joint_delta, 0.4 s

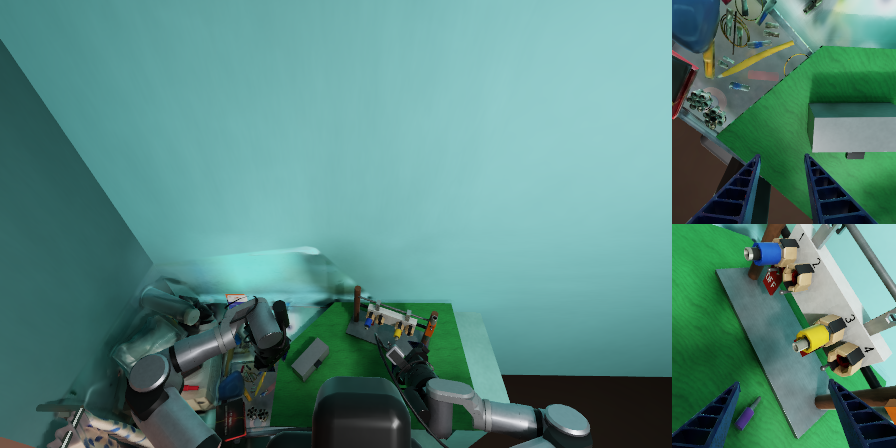R joints -39 -80 57 -147 -9 64 -46, 397 -190 201, 77 22 -59, 56 -68 48, 77. L joints -80 76 -63 -114 95 88 -21, 339 215 222, 2 3 -100, 78 -63 0, 40. Camera -65 0 1267, 71 3 -71, 2 -100 -2

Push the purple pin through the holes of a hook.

R576527452504483509617501 L500500500500500500500501
